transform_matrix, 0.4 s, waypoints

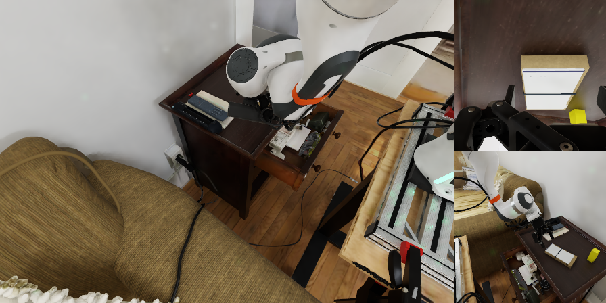R 547 3 53, 21 -59 -78, 94 34 0, 88. Camera 235 540 587, 38 -43 -82, -78 -63 -4
matrix: -0.263 0.941 0.213 0.547 0.730 0.339 -0.594 0.003 -0.631 -0.001 -0.776 0.053; gripper: 0.088

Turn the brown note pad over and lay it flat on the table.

matrix: -0.264 0.939 0.220 0.548 0.731 0.344 -0.589 0.004 -0.629 0.006 -0.777 0.055
